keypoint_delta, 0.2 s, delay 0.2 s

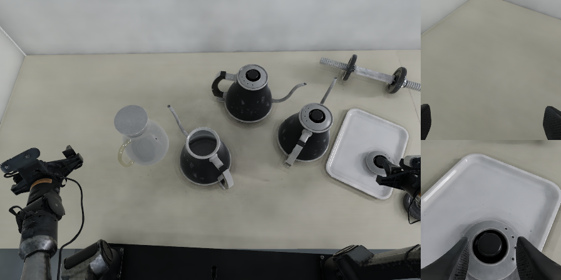R 494 784 259, -3 62 78, 100 0 3, 41. L -435 689 249, -39 57 72, 88 0 48, 98. Camera 869, -3 92 40, 100 3 0

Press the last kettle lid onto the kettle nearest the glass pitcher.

R499508503495499500504500501 L500500500504500502496500498
